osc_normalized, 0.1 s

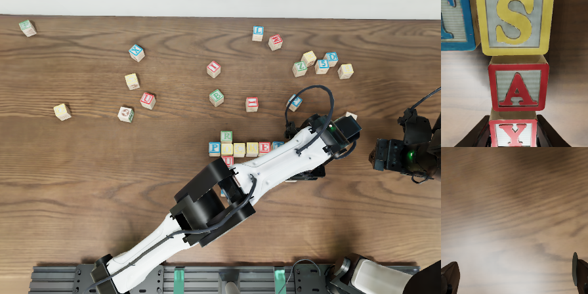R 263 -375 110, 23 -3 -97, -18 -98 -1, 80. L 252 -164 30, -3 0 -100, 0 -100 0, 32. Camera 62 34 787, 32 -2 -95, 0 -100 2

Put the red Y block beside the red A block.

[0.000, 0.000, 0.000, 0.000, 0.000, 0.000, -0.55, 0.002, -0.002, 0.007, 0.002, -0.003, 0.000, -0.04]
